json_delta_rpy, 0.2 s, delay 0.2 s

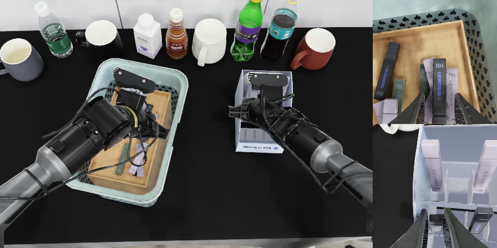R 370 -174 107, 64 12 -76, 1 -99 -15, 13. L 310 72 173, 42 -17 -89, -40 -92 -1, 28. Camera -5 4 856, 40 -3 -91, -6 -100 1

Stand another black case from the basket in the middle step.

{"right": {"grip": 0.07}}
